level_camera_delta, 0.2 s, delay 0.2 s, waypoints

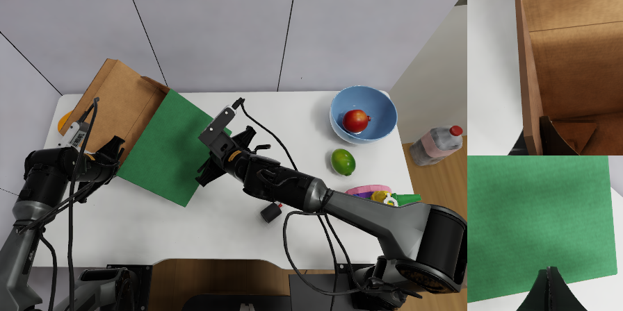R -69 610 291, -45 68 58, 70 -13 70, 0. L -319 652 253, 1 95 31, 53 -27 80, 3. Camera 862, -3 91 41, 100 4 0

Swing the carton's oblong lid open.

R485472500505511521500 L488459533526506519497
